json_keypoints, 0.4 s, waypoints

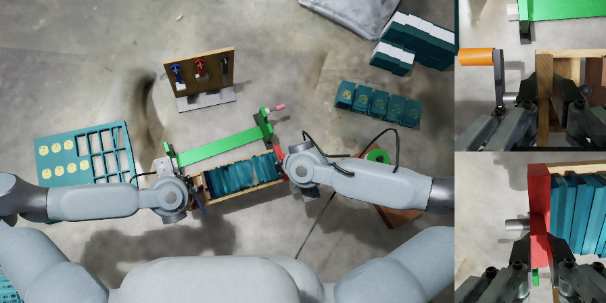R 344 -196 235, 25 2 -97, -27 96 -5, 14. L 291 127 222, 25 2 -97, 26 -96 4, 14. Camera 126 -12 1329, 23 -1 -97, -3 -100 0
{"right": {"points": [314.8, -199.0, 351.6, 348.9, -212.9, 236.1, 339.7, -180.1, 234.5]}, "left": {"points": [261.9, 124.0, 338.6, 296.0, 110.5, 223.0, 287.0, 143.3, 221.6]}}

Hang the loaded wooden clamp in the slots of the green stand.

{"right": {"points": [452.6, -162.0, 342.0, 485.7, -163.0, 226.2, 479.3, -144.0, 226.0]}, "left": {"points": [383.7, 158.0, 342.0, 417.1, 157.7, 226.3, 410.9, 176.7, 226.2]}}
